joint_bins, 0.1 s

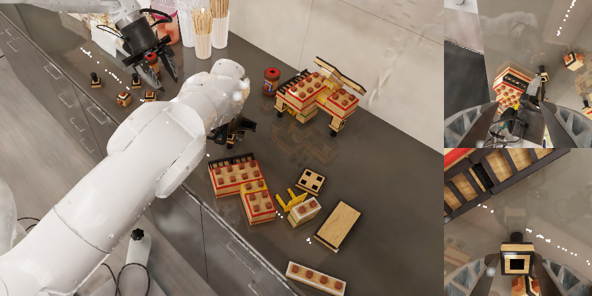R joints 18 -96 -59 -48 -35 -50 -4, 586 9 44, 21 14 -97, -52 85 1, 32. L joints -40 -54 64 -71 90 -4 66, 506 160 196, 5 -65 -76, 98 17 -8, 43. Camera 133 -458 807, 42 46 -78, 74 -67 0

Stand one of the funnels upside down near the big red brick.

128 129 129 128 128 128 128 148 128 128 128 128 128 128 128 149
